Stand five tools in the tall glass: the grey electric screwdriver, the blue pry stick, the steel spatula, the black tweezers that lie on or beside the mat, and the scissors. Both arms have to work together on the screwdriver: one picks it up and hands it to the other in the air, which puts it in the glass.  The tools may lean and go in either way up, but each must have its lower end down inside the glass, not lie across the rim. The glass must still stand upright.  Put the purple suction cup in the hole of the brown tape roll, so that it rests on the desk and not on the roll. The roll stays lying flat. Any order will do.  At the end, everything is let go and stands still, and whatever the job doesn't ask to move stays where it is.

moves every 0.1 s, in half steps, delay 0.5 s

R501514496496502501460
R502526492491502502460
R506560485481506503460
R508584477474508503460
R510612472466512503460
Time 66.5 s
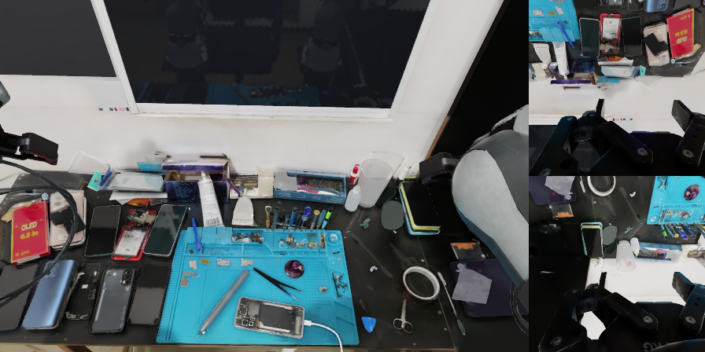C549 R587616348499589546400499501088e569570200 L407612353498587549400497501087e417569202

R511620468464514504468
R511624468459512505478
R512622470461512506489
R512622472461512506500
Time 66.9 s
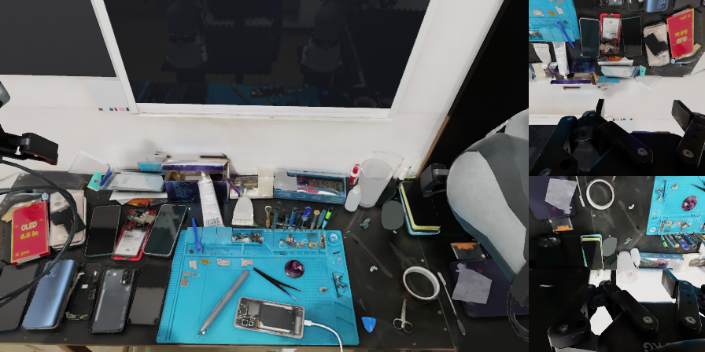C549 R588625345499593537400497504059e568567204 L407612353498587549400497501087e417569202

R512624470461512506500
R512624470461512506500
R514622473462512504500
R511620474464512504500
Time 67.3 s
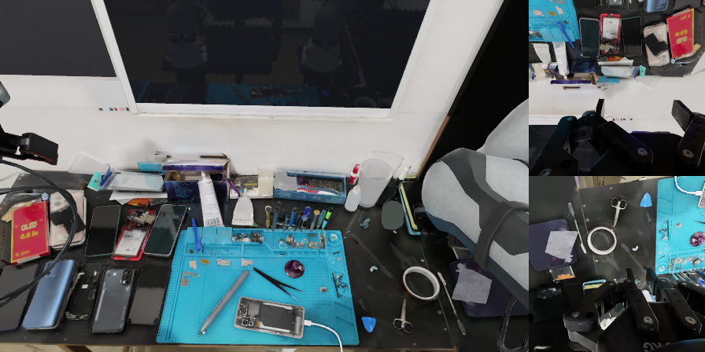C549 R589651338497600509401496514023e568555219 L407612353498587549400497501087e417569202

R509620475465512505500
R507592489480508505500
R503566503493502502500
R498522506
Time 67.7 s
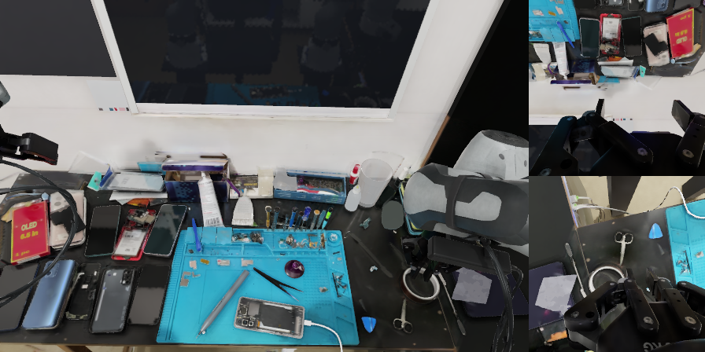C549 R591674331493598483403497523023e572545244 L407612353498587549400497501087e417569202

R498504499
R499498502
hold
hold
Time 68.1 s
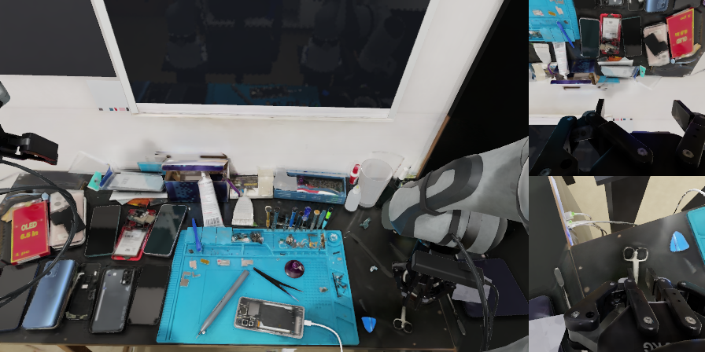C549 R593700325487591461405500531023e578545281 L407612353498587549400497501087e417569202

hold
R498506501
R498512501
R499516502
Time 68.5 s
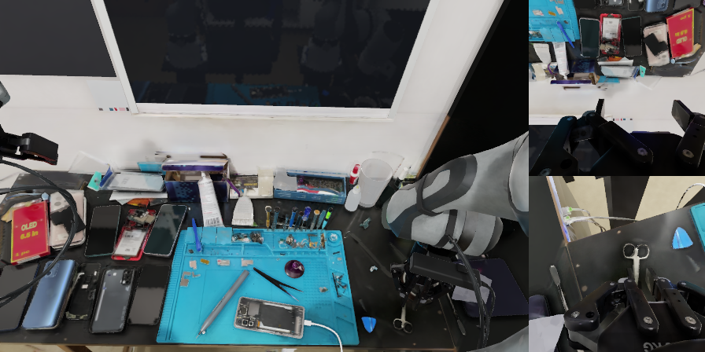C549 R593702325487591461405500531023e578546283 L407612353498587549400497501087e417569202

R499518502
R499516504
R499510504
R499510504
R499510502
R499514502
R499516502
